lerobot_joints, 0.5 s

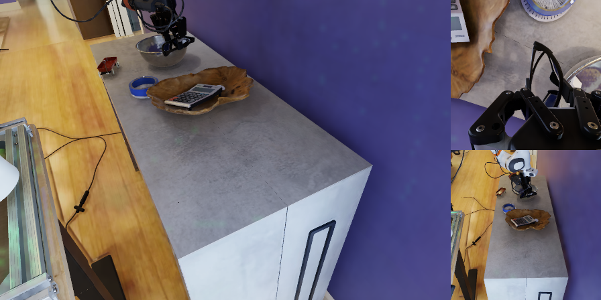R joints 47 36 -14 -108 9 149 11, 549 362 107, 10 1 -99, -32 95 -2, 50. Camera 206 -532 432, 38 67 -64, 84 -53 -6
{"j1.pos": 47.3, "j2.pos": 35.6, "j3.pos": -14.0, "j4.pos": -107.9, "j5.pos": 8.7, "j6.pos": 148.6, "j7.pos": 10.6, "grip.pos": 57}

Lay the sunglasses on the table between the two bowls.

{"j1.pos": 42.8, "j2.pos": 39.6, "j3.pos": -10.3, "j4.pos": -112.1, "j5.pos": 9.9, "j6.pos": 157.7, "j7.pos": 6.4, "grip.pos": 11}
